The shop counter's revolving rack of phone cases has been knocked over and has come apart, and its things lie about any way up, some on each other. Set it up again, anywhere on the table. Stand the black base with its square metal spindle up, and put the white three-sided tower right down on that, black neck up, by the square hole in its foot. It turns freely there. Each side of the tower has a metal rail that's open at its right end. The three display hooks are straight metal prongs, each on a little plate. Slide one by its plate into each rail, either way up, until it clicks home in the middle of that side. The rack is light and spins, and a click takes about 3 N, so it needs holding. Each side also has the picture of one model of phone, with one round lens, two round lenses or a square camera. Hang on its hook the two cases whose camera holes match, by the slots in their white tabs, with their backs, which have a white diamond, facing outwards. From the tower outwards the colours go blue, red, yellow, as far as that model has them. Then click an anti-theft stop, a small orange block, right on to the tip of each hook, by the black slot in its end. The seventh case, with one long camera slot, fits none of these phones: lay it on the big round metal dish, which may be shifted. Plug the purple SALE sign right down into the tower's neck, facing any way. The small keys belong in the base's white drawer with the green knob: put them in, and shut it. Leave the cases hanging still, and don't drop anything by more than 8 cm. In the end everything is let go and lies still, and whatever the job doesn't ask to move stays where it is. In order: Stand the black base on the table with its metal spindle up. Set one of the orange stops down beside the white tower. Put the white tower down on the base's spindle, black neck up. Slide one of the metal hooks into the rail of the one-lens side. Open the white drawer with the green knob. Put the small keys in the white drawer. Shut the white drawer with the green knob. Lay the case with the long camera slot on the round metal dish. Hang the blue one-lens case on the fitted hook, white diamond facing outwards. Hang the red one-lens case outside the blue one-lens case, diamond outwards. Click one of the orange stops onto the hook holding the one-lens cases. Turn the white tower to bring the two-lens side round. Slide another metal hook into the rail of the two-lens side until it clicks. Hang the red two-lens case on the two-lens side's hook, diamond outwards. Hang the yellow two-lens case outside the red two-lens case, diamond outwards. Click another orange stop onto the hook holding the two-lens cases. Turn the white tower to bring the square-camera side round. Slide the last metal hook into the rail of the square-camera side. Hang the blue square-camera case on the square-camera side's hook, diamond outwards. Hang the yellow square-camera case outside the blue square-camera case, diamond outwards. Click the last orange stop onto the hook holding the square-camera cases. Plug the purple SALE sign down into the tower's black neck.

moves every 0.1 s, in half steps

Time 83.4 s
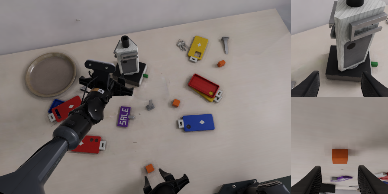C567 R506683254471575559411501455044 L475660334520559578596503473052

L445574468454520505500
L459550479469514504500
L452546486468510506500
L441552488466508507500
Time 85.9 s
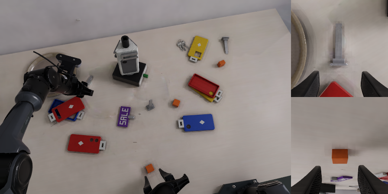C567 R506683254471575559411501455044 L441681332513593534594500466052

L493506496
L496504497
L498502500
hold
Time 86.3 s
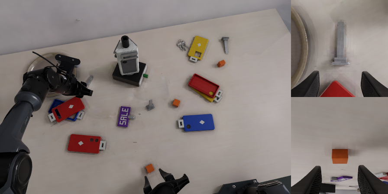C567 R506683254471575559411501455044 L440682331512594533594499467052

hold
hold
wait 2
L503514505
L508528510500502500500
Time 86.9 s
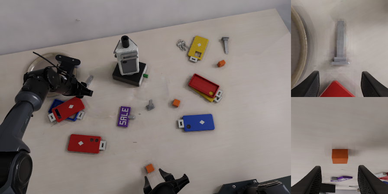C567 R506683254471575559411501455044 L440683331512594532594499467052

L509538514
L510536519
L511522517
L511516517
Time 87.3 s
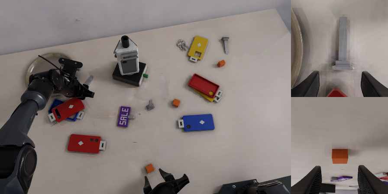C567 R506683254471575559411501455044 L439689332512594530594499467052

L511512517
L513514515
L514508511
L514508511
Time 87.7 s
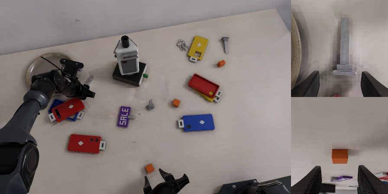C567 R506683254471575559411501455044 L439692333512594531595499467052

L514508513
L513512515
L514512513
L514506511
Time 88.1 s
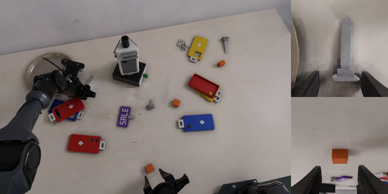C567 R506683254471575559411501455044 L440694334512594531595499468052

L514502509
L514498509
L512496509
L513496507
L513496507
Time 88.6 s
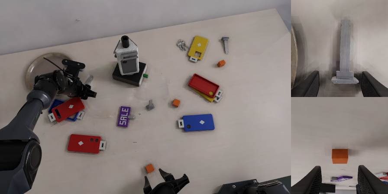C567 R506683254471575559411501455044 L440694335512594531595499468052

L511498506
L505498503
hold
hold
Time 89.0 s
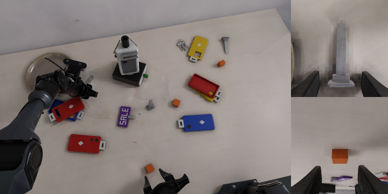C567 R506683254471575559411501455044 L441694335512594532594499467052

hold
R500500500500500500489 L500500500500500500460
R500500500500500500489 L500500500500500500460
R500500500500500500495 L500500500500500500463
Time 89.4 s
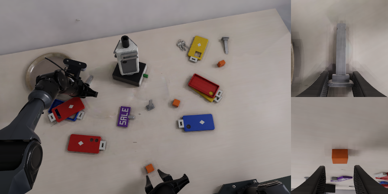C567 R506683254471575559411501455034 L441694335512594532594499467030

L500500500500500500472
L500500500500500500472
L500500500500500500472
R498500502495504503500 L500486498
R493500503490508508500 L500470498
R489496506485512513500 L500448498
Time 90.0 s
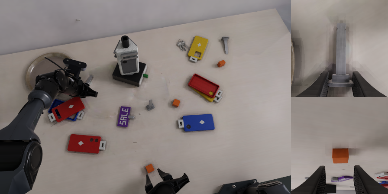C567 R506683255471576558410499457034 L441693335513594532594499466030

R485494505480516518500 L498430498
R481490504472518525500 L492416507508496500490
R478490506470522528500 L487410514516492499490
R483492503477516522500 L487436512514494501490
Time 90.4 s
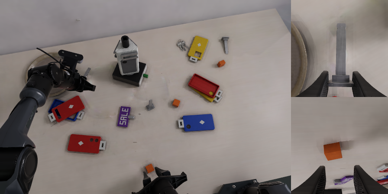C567 R504681256467579552407483467034 L442681337513592538594500467030

R485494503477516520500 L478438518520492502490
R485492505475516521500 L466434524528490504490
R485492503477516520500 L465438523528490504490
R485490505477516522500 L452434523531490508490
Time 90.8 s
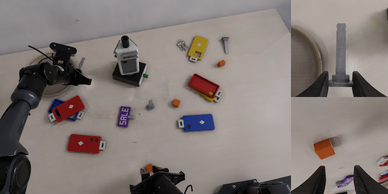C567 R502680258463581546407470478034 L439671341511586550595506470030

R487488505475518523500 L443432521534492513490
R489488506475516521500 L443442517530494514490
R489488506475518521500 L430448510528496520490
R488488508473518523500 L420454504525500528490
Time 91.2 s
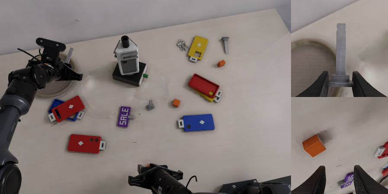C567 R500677261458581541410458491034 L431663344503577564595517475030

R491490506476516519500 L429464499519500526490
R492488509473518523500 L424482492511506535490
R490484508470522526500 L417498485504510542490
R493488505477516520500 L436504485500508531490
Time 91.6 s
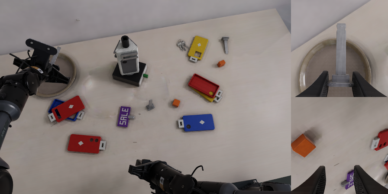C567 R498675263452580535416447507034 L419661343492573568589535472030

R492486507475516521500 L441514482495510534490
R494484511470520524500 L443522478492512537490
R493480515465524530500 L448528475491518541490
R493476515463526531500 L454532474491522541490
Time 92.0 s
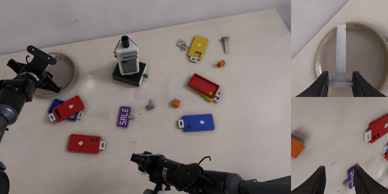C567 R498672266447579531423440521034 L413664341485573566579549464030

R495476513463524531500 L480530477496528538490
R495474513463524531500 L504528480499534536490
R497474514463524531500 L535524481502540529490
R499474516461524531500 L559518480506544522490
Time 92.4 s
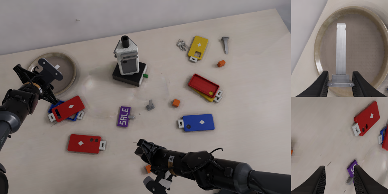C567 R498668271437574525441434546034 L413671336483572567558562448030

R501476513464522527500 L580512480510544512490
R502478509466518524500 L588508479509542506490
R503484505472514519500 L579504482508536502490
R505486505474512519500 L579502475507532495490
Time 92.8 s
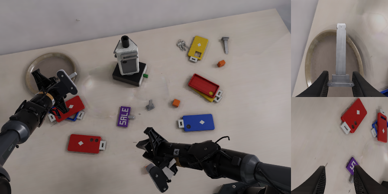C567 R499665274431570521455437563034 L426674333496569573543567439030

R505486505474512519500 L580502470506532491490
R505484505474512519500 L585504465504532489490
R502488500478510516500 L560502476502522490490
R504488501478510516500 L559500471502520490490
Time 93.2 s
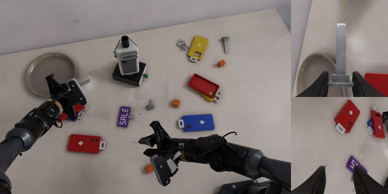C567 R500664276428566518464441572034 L437675329510567574536567435030

R506488501478510516500 L565500464500520488490
R507484504474514519500 L578502457501526486490
R504486501478510516500 L562502466500520488490
R504488501478510516500 L561500462500520488490
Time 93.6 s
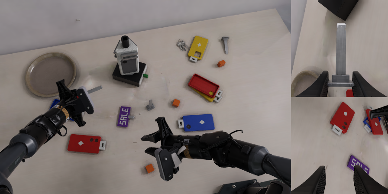C567 R502663277424563516473447580034 L448676323524565572531565430030

R506486501476512517500 L563500454499520485490
R509486504474514519500 L572500448497524483490
R506488501478510516500 L558500459499518487490
R500490498486506509500 L556498455497518487490
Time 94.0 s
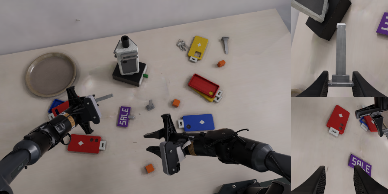C567 R504662278421559515482454587034 L458676317537564568527562427030

R499492496492502507500 L560496447495520485490
R499494494495500505500 L568496439495524483490
R497494493 L553498452495518485490
R497494493 L550496447495518485490
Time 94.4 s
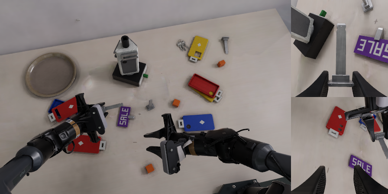C567 R504662278420559515484455588034 L467676310548562563524560423030

R499496496 L553496440493518482490
L562494429492522480490
L548496445493516484490
L545492442491516484490
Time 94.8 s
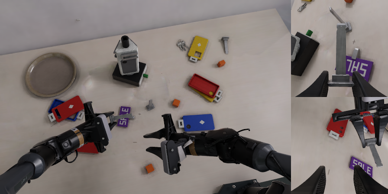C567 R503661278420558514484456588034 L476675300560558555521555419030

L546492434489518483490
L552492425490520481490
L543494440491516486490
L534492446491514486490
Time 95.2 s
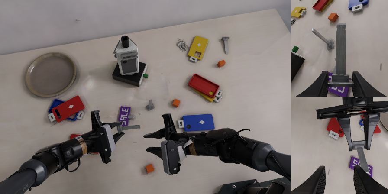C567 R503661278420558514484456588034 L483674291569555547517550415030

L529492451490512488490
L526492452490512488490
L523494456492510490490
L518496463493508492490
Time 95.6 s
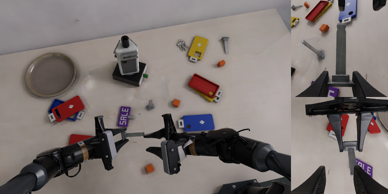C567 R503661278420558514484456588034 L486672286574553541515547413030

L515496468493506492490
L512496472493506494490
L512496472493506494490
L512496472495506495490
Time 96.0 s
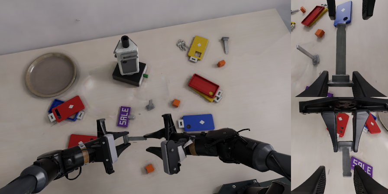C567 R503661278420558514484456588034 L488672283577551538514545412030

L512498472495504495490
L509498477495504495490
L506498483496502497490
L504498489
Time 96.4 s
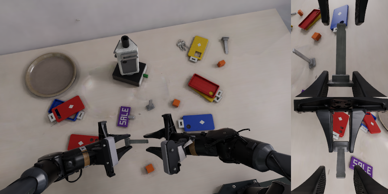C567 R503661278420558514484456588034 L489671280578550536513544411030

L502500490
L502500490
L500500492
L502500492
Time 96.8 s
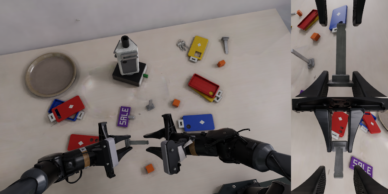C567 R503661278420558514484456588034 L490671280578551536513544411030

L501500496
hold
hold
hold
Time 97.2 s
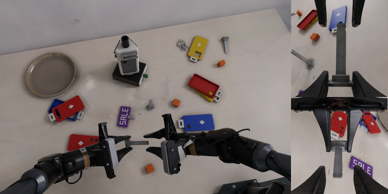C567 R503661278420558514484456588034 L490671279579550536513543411030

R488504500
R476510499500502500500
R467516501
R462522504500504500500
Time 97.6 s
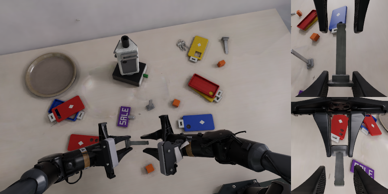C567 R500662277419557514485457589034 L490671279579550536513543411030

R474518507
R478518510
R478518510
R476520507
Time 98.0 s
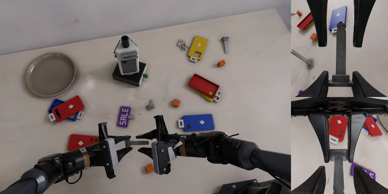C567 R497664278419556515486457589034 L490671279579550536513543411030

R482514507
R485514505
R483514505
R481516504
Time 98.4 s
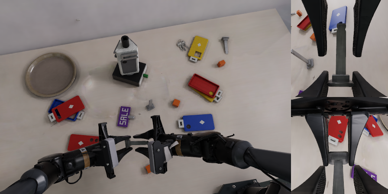C567 R495666278419557515486457589034 L490671279579550536513543411030

R480516506
R483514505
R487510503
R491506502
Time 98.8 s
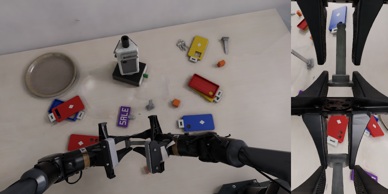C567 R493667279419557515486456589034 L490671279579550536513543411030

R494506501
R494506501
R494506501
R496504501
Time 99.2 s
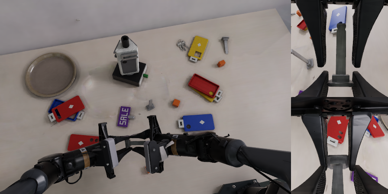C567 R493667279419557515486456589034 L490671279579550536513543411030

R498504502
hold
hold
R502502500502500500466
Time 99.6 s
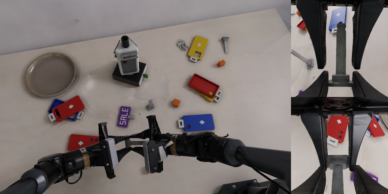C567 R493668279420557515486456589026 L490671279579550536513543411030

R500500500502500500466
R500500498500500500481
R500498500500500502489
R500498500500500502489
R500498500500498500489
hold
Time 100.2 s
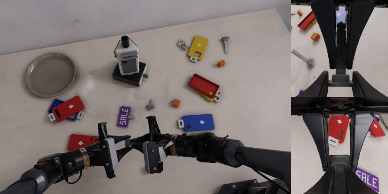C567 R492668279420557515486456589011 L489671279579550536513543411030

hold
hold
hold
L500500500500500500522
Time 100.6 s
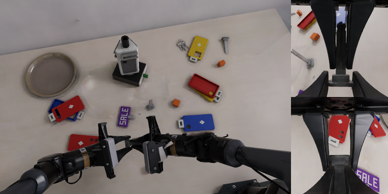C567 R492668279420558515485457589011 L490671279579550536513543411031

L500500500500502500522
L500500500500500500517
hold
hold
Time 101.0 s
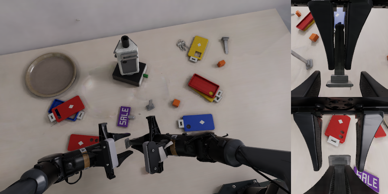C567 R493668279420558515485456589011 L490671279579550535512543410050

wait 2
L486492497
L475486493
L461478484
L452472476
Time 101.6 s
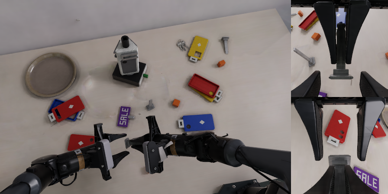C567 R492668279420558515485456589011 L486669278579550536513543411050

L442464476498496500500
L437460479498494498500
R499496504497506504490 L431460498502482498500
R498494508496510507490 L429462518508474502500
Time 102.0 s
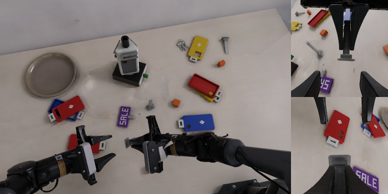C567 R492667279419557516487457589011 L476662276577549541519545413050

R498494508496510507490 L442472523508476502500
R498492510494512509490 L450480543511472506500
R497490514492516511490 L453486560514468513500
R498492512492516511490 L457490560514470513500
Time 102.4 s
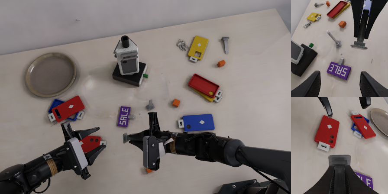C567 R491664282417552521497459591011 L468658282568548555530550419050

R498490518491520514490 L453490570515470515500
R499486524490522516490 L452490576517470518500
R499488524491522514490 L454492572515470517500
R498488528493524515490 L450496573511468517500
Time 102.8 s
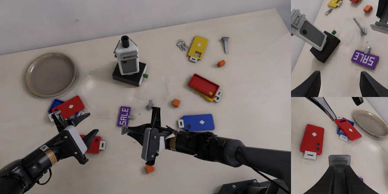C567 R491661287415544530513463592011 L461656293555548569537560429050

R499486535492526517490 L445498576507466516500
R499488533493524515490 L448498571505468515500
R502486537492526517490 L443498570501466515500
R504484542494528517490 L439498569499462516500
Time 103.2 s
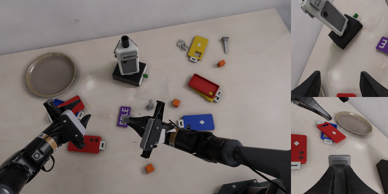C567 R491658294417538542531470590011 L453655304538549579545565438050

R502484539497526516490 L443498560499466514500
R505482544497528516490 L439500559496464511500
R508482551496532518490 L434500560492460511500
R506488540497526514490 L447502548490466508500
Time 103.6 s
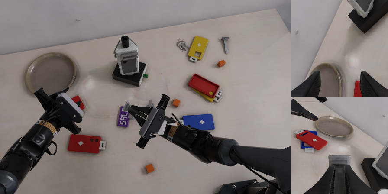C567 R493655302422531555550476583011 L444655314518552583552567447050

R511486545499530516490 L448504544485464503500
R517486555499536516490 L447506546480462500500
R524486562498542518490 L456508546473460494500
R529486567498546518490 L467512542468462487500
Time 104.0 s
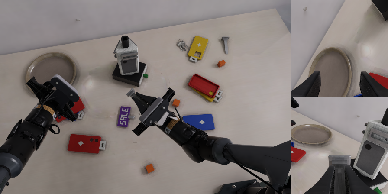C567 R496652312433524571569483571011 L436655322501560580563561453050

R534490564499546516490 L495512536464470476500
R536494563499546516490 L520510531461482470500
R538500561497546514490 L554500527465496460500
R539502559498546512490 L572490527468502457500
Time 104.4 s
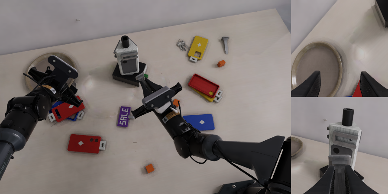C567 R502651323453519586587492549011 L439655328504574567578540451050

R536506554498544510490 L580478527476512458500
R533510550496542507490 L583468525482516459500
R523512537497532505490 L566472518488516469500
R510512539497526504490 L562466517494518472500
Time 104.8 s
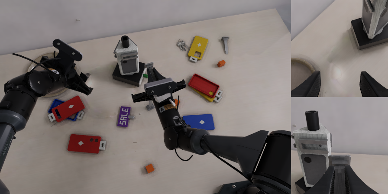C567 R507651331473518595596498527011 L452650333524576560581518444050

R501514543496522501490 L563458521495522473500
R497514544496518501490 L561454521499522473500
R491512543496512499490 L563450523501524474500
R483510543496504497490 L563448523505524475500
